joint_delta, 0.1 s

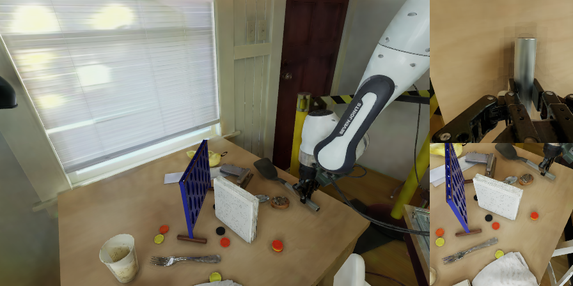R joints -17 20 -3 -145 1 165 15, 423 -151 22, -1 1 -100, 59 81 0, 21. Camera 429 522 601, 42 -78 -47, -89 -45 -7

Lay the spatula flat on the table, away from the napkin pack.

R500508501505501507499479
